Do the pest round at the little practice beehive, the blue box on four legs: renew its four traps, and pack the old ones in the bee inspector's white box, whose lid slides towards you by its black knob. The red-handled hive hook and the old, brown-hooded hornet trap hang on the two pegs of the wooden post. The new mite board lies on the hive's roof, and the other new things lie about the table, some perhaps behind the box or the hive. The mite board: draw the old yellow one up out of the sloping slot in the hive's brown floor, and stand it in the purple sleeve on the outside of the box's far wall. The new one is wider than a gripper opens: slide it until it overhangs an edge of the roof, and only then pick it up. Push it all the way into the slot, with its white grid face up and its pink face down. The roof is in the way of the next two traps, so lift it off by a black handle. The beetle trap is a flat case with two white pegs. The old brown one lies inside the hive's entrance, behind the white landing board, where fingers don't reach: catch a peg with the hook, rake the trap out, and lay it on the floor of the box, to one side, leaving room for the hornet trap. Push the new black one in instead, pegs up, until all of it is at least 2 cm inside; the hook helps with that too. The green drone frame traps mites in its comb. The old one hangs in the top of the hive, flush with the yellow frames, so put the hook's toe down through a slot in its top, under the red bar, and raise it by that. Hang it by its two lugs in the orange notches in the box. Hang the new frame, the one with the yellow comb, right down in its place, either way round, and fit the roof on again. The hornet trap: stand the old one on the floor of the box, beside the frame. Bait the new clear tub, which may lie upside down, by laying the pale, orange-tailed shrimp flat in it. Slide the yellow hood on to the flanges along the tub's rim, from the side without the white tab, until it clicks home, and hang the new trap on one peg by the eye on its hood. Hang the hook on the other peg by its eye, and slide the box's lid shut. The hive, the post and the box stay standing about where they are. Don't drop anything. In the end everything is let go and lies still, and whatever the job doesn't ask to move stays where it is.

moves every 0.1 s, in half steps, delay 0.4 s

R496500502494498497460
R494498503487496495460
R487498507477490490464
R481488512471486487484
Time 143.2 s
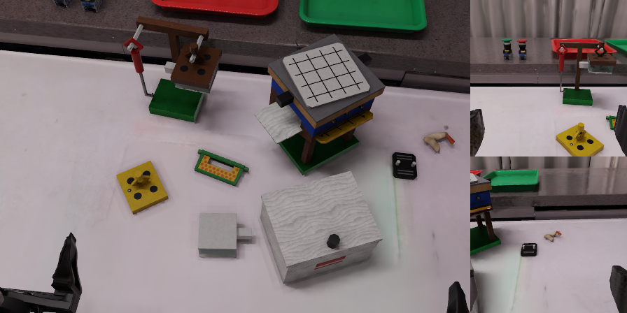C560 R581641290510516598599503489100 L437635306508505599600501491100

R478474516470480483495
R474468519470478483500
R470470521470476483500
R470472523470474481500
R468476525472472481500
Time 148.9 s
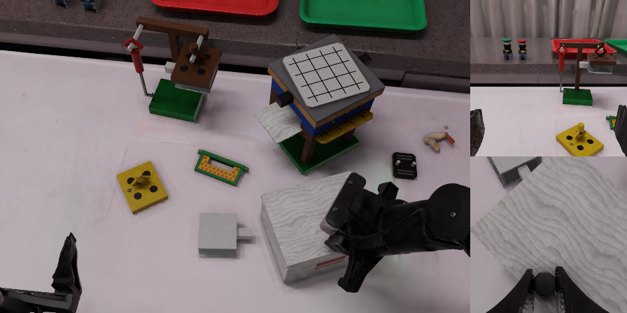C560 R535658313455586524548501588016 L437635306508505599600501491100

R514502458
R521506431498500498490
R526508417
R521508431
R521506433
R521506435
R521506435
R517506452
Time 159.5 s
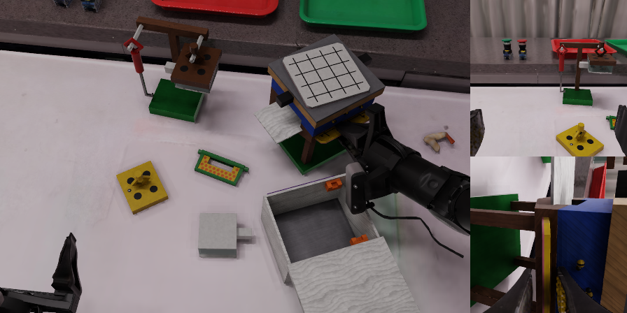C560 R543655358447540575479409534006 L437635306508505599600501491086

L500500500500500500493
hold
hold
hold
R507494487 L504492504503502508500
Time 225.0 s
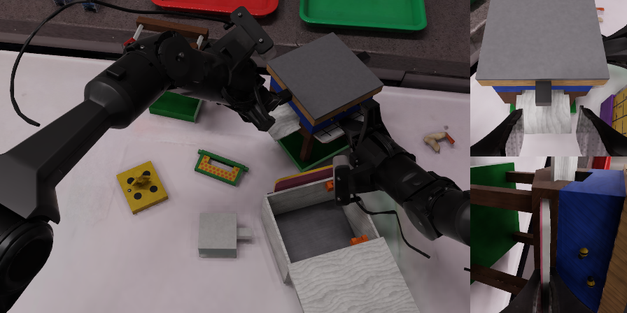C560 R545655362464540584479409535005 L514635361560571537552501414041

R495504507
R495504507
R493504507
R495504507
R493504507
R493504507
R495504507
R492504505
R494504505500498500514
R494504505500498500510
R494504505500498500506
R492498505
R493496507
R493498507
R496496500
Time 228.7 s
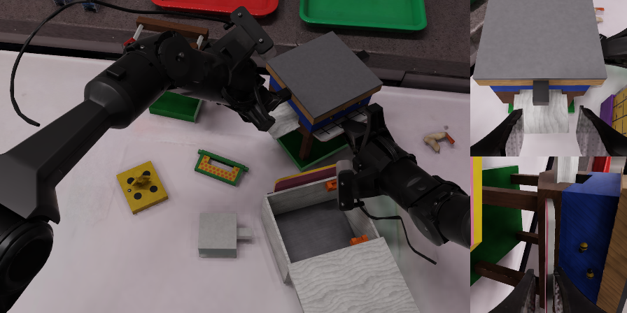C560 R546655360463540584479409535014 L514635361560571537552501414041

R502504500
R500504500
R500504500
R498506504
R495506509
R493506513
R490506517
R490506515
R493504511
R495502507
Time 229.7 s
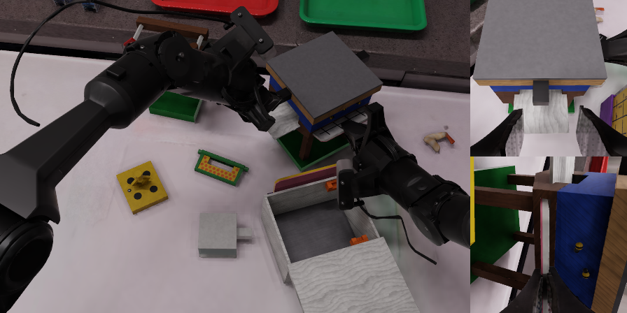C560 R545654360463540584479408534005 L514635361560571537552501414041

R497502506
R495502507
R495502507
R496502504
R500502504
R500500504
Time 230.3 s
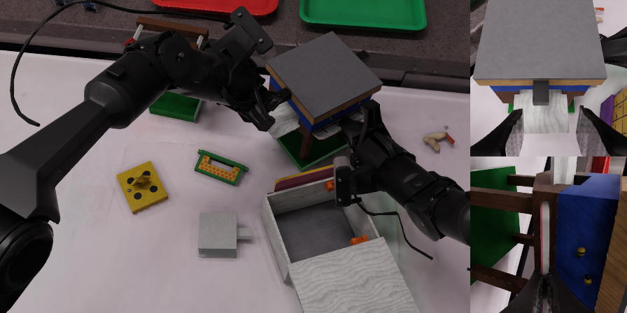C560 R545655362463540584479409535005 L514635361560571537552501414041

R500500504
R500502504
R500502504
R500502504
R500500504
R500500504
R500502504
R500502504500502502514
R500500504500502500510
R498500504500502500506
hold
R498498498
R498498498
R504490481 L509510509
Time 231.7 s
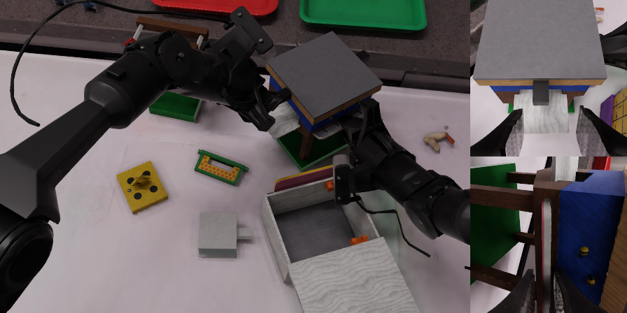C560 R545655363464541584479409535015 L514635361560571537552501414041

R510484465498500502500 L518520518
R510466443495504511500 L527526527
R505450429492508521500 L530528533
R500460444492506519500 L525518526
R491464455488510523500 L524512520
R484468459485512530500 L524510518
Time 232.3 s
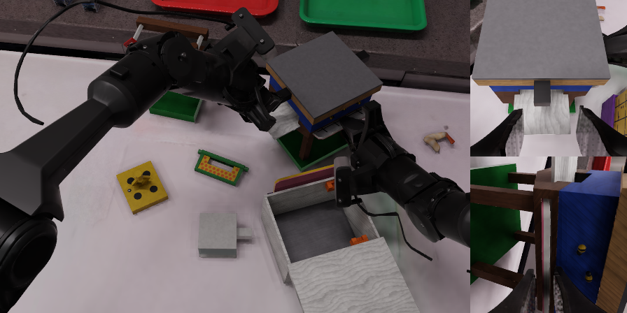C560 R546653359464541584481409536014 L515638363560571536552500414041

R482470460482516536500 L522504514
R484472463480520540500 L515500509
R489480467478520540500 L509494505
R491486469476520539500 L507492505
R491494471474520539500 L507490505
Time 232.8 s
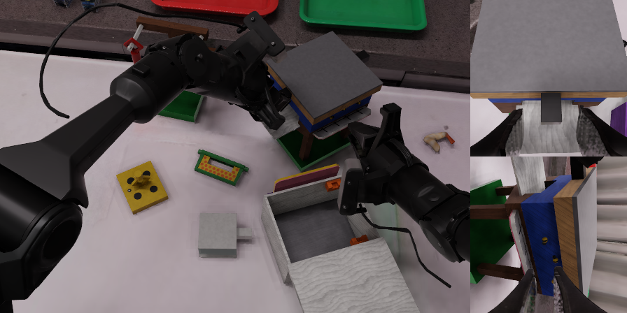C560 R544643351465540585500409542014 L518642366560572536551500414041

R491496473474522539500 L507492505
R494498477474522539500 L506494503
R494496479476522537500 L502496502
R496494480476522537500 L500498502
R496494480478522536500
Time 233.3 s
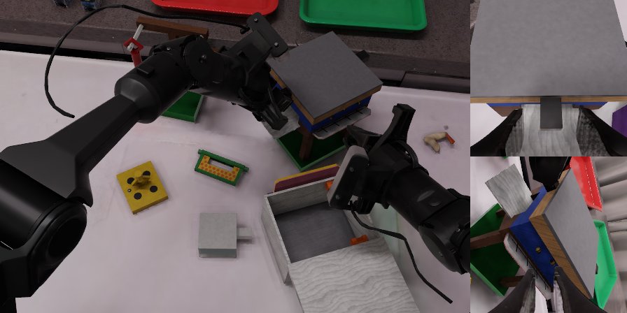C560 R542639346466543584529421553014 L519642366560571537551501414041

R496494480478522536500
R496494480478522536500
R496494480476522537500
R496494478476522537500
R496492476478522536500
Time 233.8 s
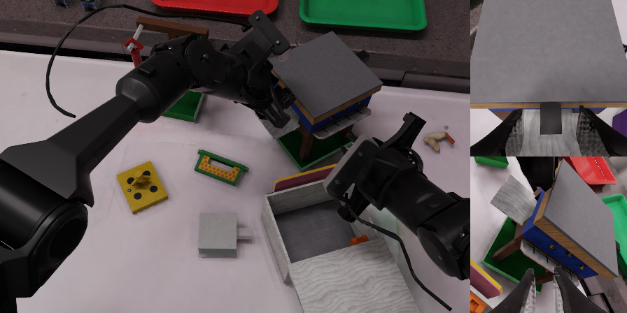C560 R541638342468549581556440558014 L520642367560571537552501414041

R496492476478522536500
R493490475478522536500
R491488475478522536500
R492486477481518532500
R494486481485516526500
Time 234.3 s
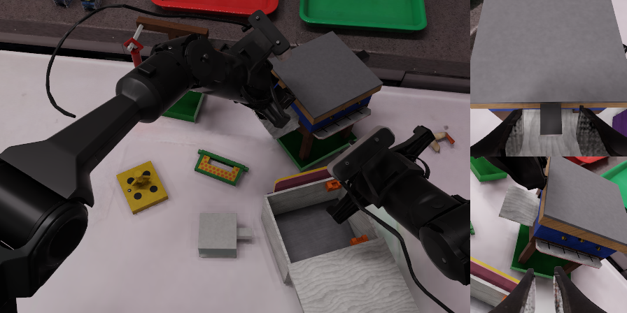C560 R539636337469553579577466554014 L520642367560571537552501414041

R494490483488512521500
R495492486490510517500
R495494488493506511500 L500502500
R495492488493506511500 L502504500
R495492488493506511500 L500506502
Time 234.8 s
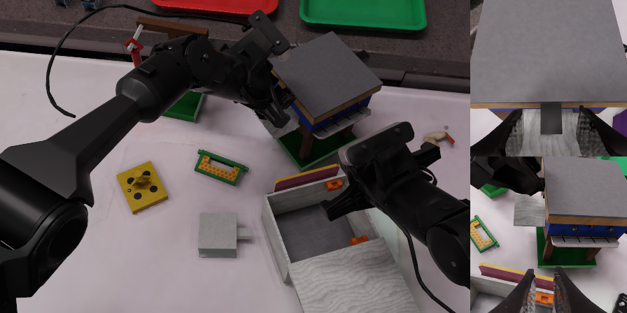C560 R538632333467556576589491545014 L520642367560571537552501414041

R497496492497504506500 L500506502
L500504502
R502504500
R502506500
R504506500
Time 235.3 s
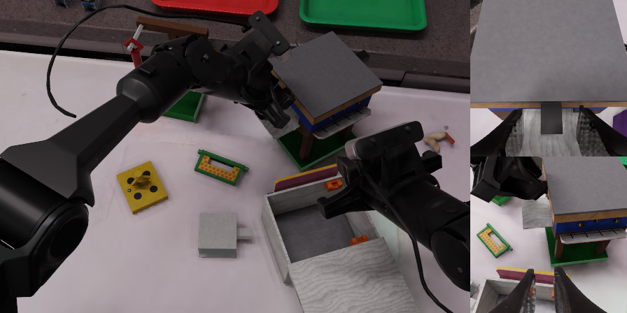C560 R536630331466556576591502540014 L520642367560571537552501414041

R502506500
R502506500
R502506500
R500504500
R500504500
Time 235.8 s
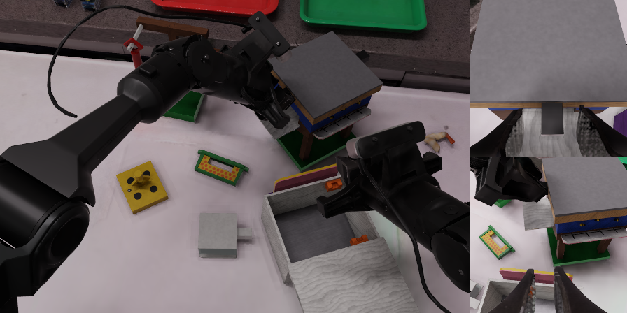C560 R536630331466556576592502540014 L520642367560571537552501415041

R500504500
R500504500
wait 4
R500502500500500500510 L500500498500500500460
R500502500500500500510 L500500498500500500460
R500500500500500500505 L500502498500500500474
L500502498500500500485
L500500500500500500485
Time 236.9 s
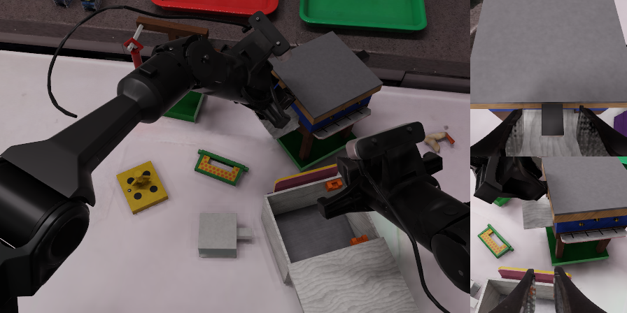C560 R536630331466556576591501540018 L520642367560571537552501415026

L498500498498500500485
L498486500
L500470500500500500490
L500454500
L500446500
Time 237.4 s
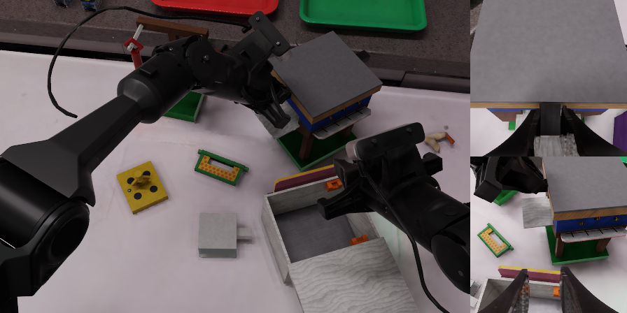C560 R537630330466556576591501540023 L520642367560571537552501414016

L500442500
L500448500
L500452500
L500456500
L500456500
L500456500
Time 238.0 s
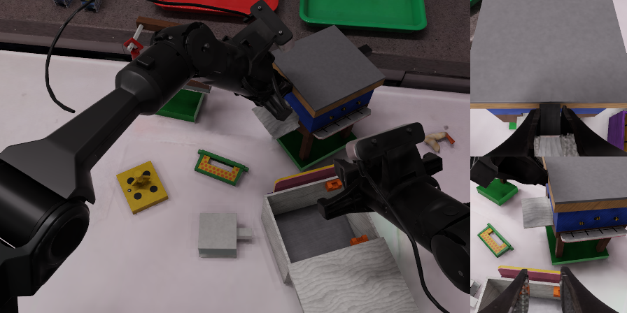C560 R537630330466556576591501540023 L520637367560572536551500414016

L498454500
L498454500
L498458500
L498464502
L500466502506500497490
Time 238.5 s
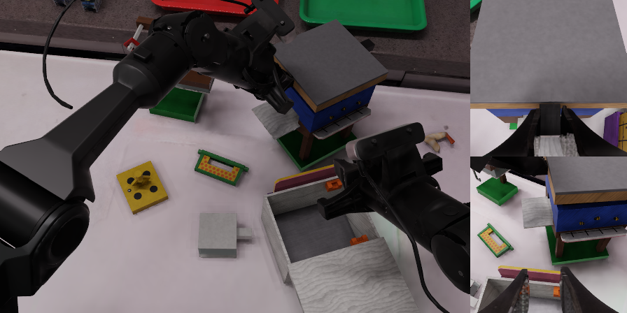C560 R537630330466556576591501540023 L520634367559572535551500414016

L500468502506500497490
L500470502506500497490
L498472502
L498476502
L500482502
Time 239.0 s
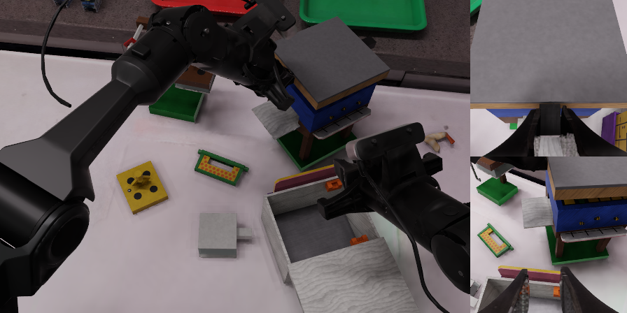C560 R537630330466556576591501540023 L520632366560572535551500414016

L500490500
hold
hold
hold
hold
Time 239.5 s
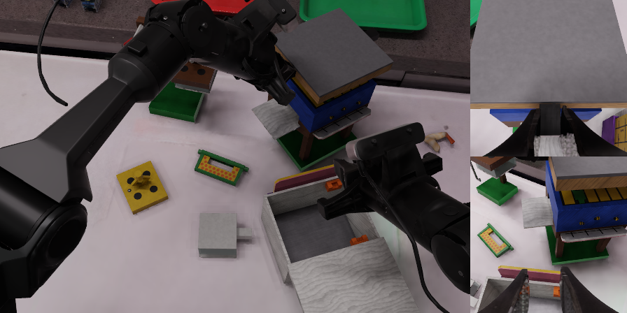C560 R537630330466556576591501540023 L520629367560571536551501414016

L491488489498496500490
L482476478498494502490
L458486464496488502490
L441502454496482504490
L433520453496478504490
L426524463500474502490
L422524470504472502490
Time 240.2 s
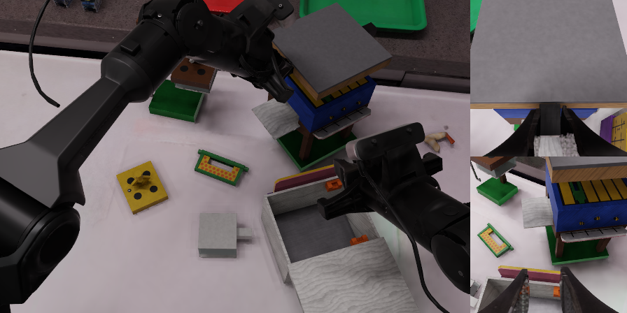C560 R537630330466556576591501540023 L517624364559571538554501416016

L419526474506470501490
L442522488506480501490
L441524494506478501490
L431528495508476501490
L417534491510472501490
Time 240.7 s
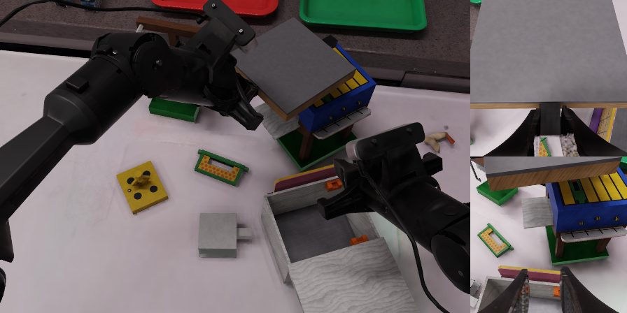C560 R537630330466556576591501540023 L502625353551572547566502425016

L438530498508478501490
L436530505510478501490
L428534507510476501490
L414538505512472501490
L437534509508478503490
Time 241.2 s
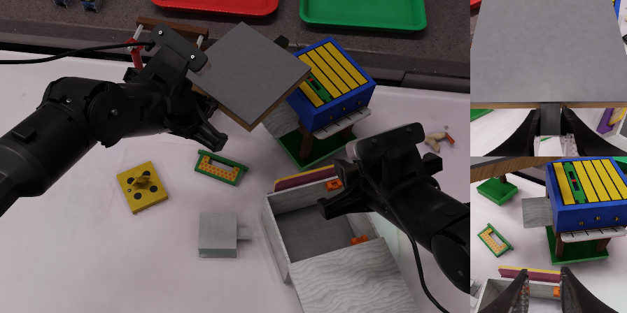C560 R537630330466556576591501540023 L489626348544568558577504436016

L437536513508478503490
L429540513508476503490
L415546513510472503490
L435540513506478503490
L435540515506480503490
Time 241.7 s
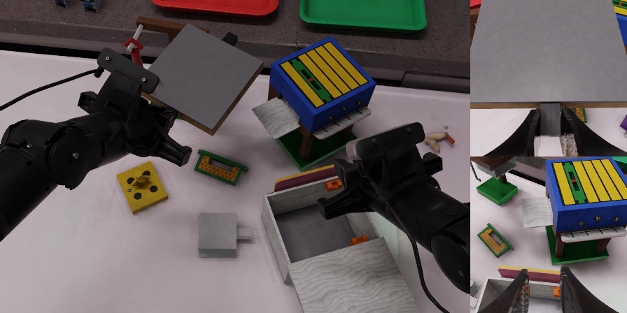C560 R537630330466556576591501540023 L476629346536563569586506449016

L429544515504478504490
L415552515507474505490
L435546513505480506490
L437548513503480506490
L431552511501478506490
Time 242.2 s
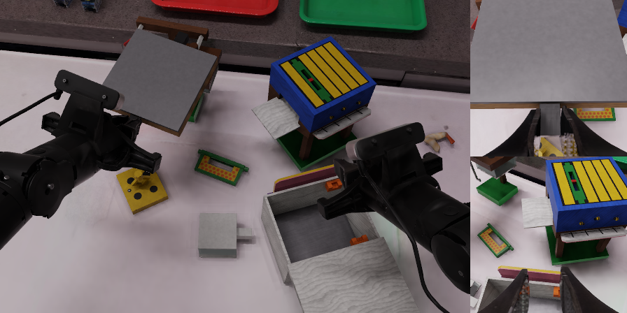C560 R537630330466556576591501540023 L462633345525559577594506465016

L421562510499474506490
L439554508498480504490
L441558508496480504490
L436568507494480503490
L426580504492476503490
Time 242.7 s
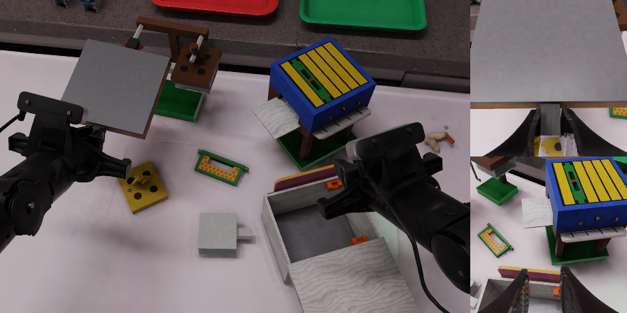C560 R537630330466556576591501540023 L448639345512557581598507481016

L442572504490482503490
L448576501488486503490
L446582500488486503490
L439594496486484501490
L453580497486488503490
